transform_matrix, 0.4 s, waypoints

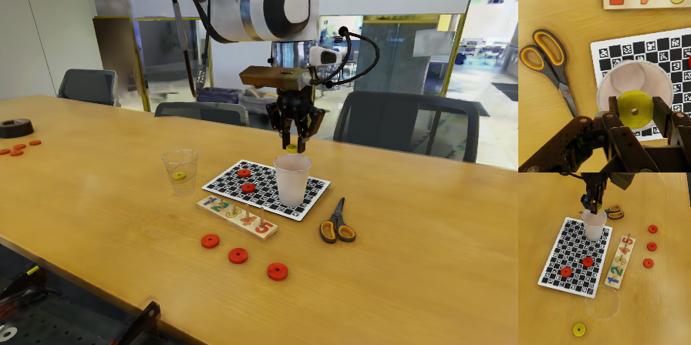R 613 -189 164, 1 -4 -100, 31 95 -4, 37. Camera -3 -359 407, 83 34 -44, 38 -92 0
matrix: -0.952 0.306 0.011 0.613 0.306 0.951 -0.041 -0.189 -0.023 -0.036 -0.999 0.164; gripper: 0.037

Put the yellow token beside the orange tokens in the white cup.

matrix: -0.957 0.289 -0.005 0.623 0.289 0.957 0.002 -0.186 0.005 0.000 -1.000 0.146; gripper: 0.000
